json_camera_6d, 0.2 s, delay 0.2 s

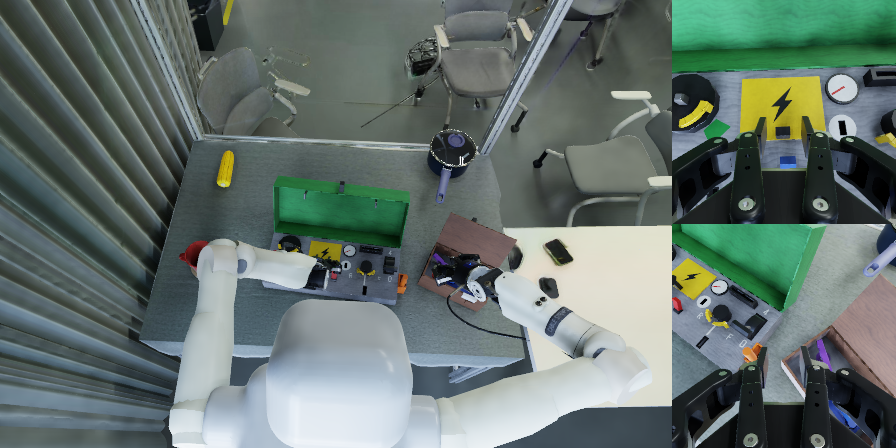R 288 106 1106, -30 -15 94, 89 -41 21, 34. L -42 110 1263, 10 -16 98, 98 16 -8, 36. Camera 1273, 1 -47 -88
{"right": {"position": [0.288, 0.106, 1.106], "rotation": [-0.350, -0.901, -0.255, 0.889, -0.405, 0.215], "gripper": 0.034}, "left": {"position": [-0.042, 0.110, 1.263], "rotation": [0.147, -0.974, -0.171, 0.984, 0.162, -0.077], "gripper": 0.036}}

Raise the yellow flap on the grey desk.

{"right": {"position": [0.287, 0.107, 1.106], "rotation": [-0.346, -0.903, -0.255, 0.889, -0.402, 0.217], "gripper": 0.033}, "left": {"position": [-0.041, 0.113, 1.273], "rotation": [0.144, -0.975, -0.167, 0.984, 0.159, -0.077], "gripper": 0.036}}
